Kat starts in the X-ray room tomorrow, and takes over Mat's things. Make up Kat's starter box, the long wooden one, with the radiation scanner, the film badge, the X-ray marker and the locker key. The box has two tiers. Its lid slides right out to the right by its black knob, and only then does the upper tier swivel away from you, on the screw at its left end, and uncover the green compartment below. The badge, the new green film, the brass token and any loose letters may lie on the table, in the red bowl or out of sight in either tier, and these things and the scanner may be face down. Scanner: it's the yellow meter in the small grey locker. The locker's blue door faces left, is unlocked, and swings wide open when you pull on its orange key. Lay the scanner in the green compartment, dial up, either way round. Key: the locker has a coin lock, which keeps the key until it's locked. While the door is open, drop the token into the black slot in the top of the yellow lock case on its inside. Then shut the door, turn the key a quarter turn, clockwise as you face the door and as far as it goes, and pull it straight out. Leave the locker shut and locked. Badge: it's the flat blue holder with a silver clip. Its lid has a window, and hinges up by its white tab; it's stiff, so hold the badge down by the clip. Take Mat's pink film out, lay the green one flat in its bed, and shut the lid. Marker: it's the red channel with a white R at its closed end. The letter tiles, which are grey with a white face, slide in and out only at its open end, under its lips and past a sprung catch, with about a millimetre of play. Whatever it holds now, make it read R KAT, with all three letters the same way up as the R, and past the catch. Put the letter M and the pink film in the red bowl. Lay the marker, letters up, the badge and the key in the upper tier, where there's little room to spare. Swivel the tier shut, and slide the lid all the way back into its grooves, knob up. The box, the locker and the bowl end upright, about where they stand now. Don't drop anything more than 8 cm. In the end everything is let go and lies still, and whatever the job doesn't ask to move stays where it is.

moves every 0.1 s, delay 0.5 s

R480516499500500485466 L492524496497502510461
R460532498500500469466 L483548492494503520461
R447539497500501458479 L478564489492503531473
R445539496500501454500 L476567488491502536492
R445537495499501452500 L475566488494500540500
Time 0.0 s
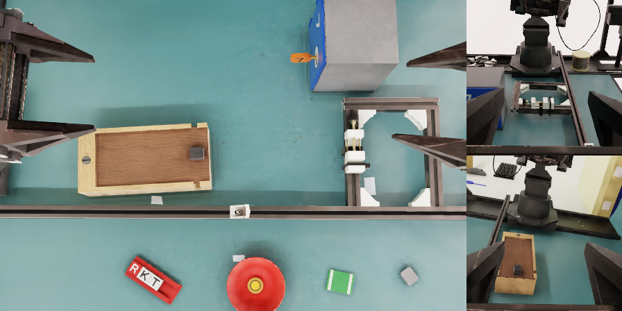C580 R541625286400498497497490599068 L458622288600500497497500400067

R464521495499501469500 L483544493498498528500
R465520495499501468500 L483543494503498530500
R457525495499501462500 L484542494508499532500
R449531494499502455500 L482548493511499537500
R446532494500502457500 L487534494510500528500
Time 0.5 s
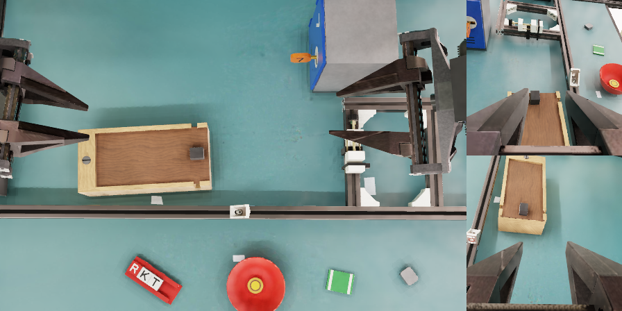C580 R521644286418557500494492599035 L449648284590543492498486401029

R446531495500502461500 L492522496509501519500
R450526494499502471500 L499507498505500508500
R453522494499502478500 L502500499
R465509495499501488500 L504496499
R475501496500501495500 L504495499
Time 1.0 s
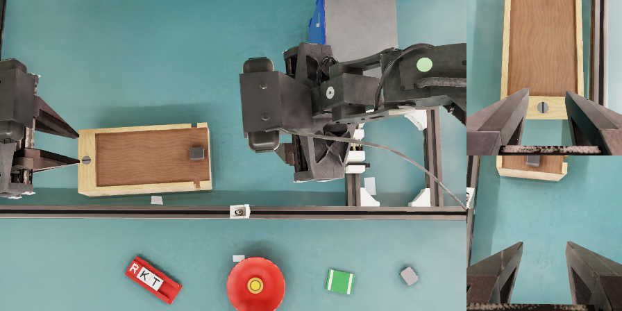C580 R502660286467594501492496600035 L440670281558582500505496400029

R486489497 L505494498
R493485498 L505494498
R496482497500500504500 L503496499
R496482497500500504500 L501497500
R497482497500500504500 L501498500
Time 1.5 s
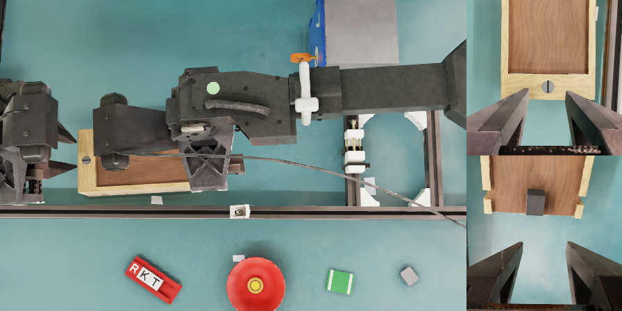C580 R484675285503600501493499600035 L439673281551586504505502400029

R497482497499501504500
R497482497500500504500
R498485497500500503500
R499486498
R499491500
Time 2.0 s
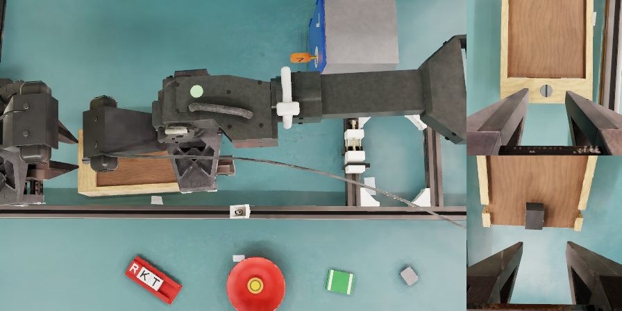C580 R483676284504600502493499600035 L440672280552586504505501400029

R499495501
R500499502
hold
hold
hold
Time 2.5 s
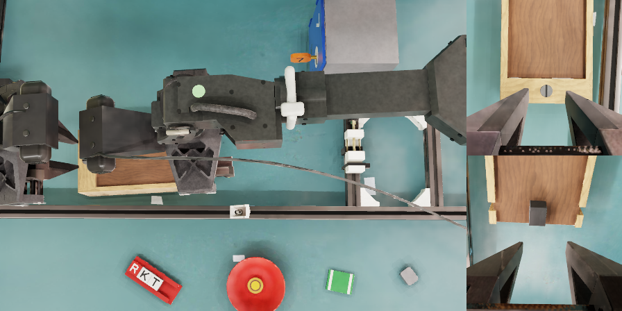C580 R483672283501600501494499600035 L440672280552586504505501400029

hold
hold
R497509499 L499506499
R493517496499500500500 L498513499
R492523495 L496518499500501500500
